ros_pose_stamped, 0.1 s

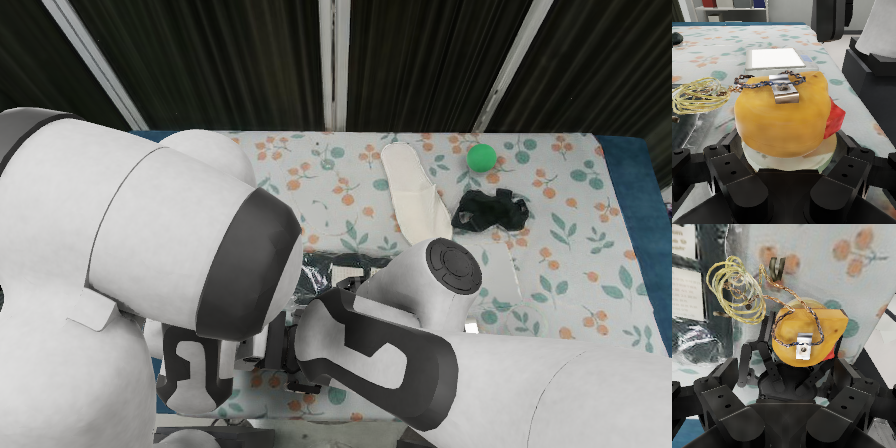R 234 13 104, -8 33 -94, -97 -24 -1, 85. L 212 14 17, 1 -92 -38, -100 -1 0, 77. Camera 96 25 864, 40 2 -92, 7 -100 2
right_pose: {position: {x: 0.2336, y: 0.0135, z: 0.1035}, orientation: {x: -0.777, y: 0.605, z: 0.134, w: 0.110}}
right_gripper: {position: 0.0848}
left_pose: {position: {x: 0.2115, y: 0.0136, z: 0.0172}, orientation: {x: 0.591, y: -0.585, z: 0.393, w: 0.391}}
left_gripper: {position: 0.0768}

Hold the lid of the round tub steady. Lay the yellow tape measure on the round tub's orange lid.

right_pose: {position: {x: 0.2321, y: -0.0050, z: 0.1402}, orientation: {x: -0.772, y: 0.612, z: 0.137, w: 0.107}}
left_pose: {position: {x: 0.2113, y: 0.0150, z: 0.0164}, orientation: {x: 0.590, y: -0.589, z: 0.389, w: 0.391}}
left_gripper: {position: 0.0850}
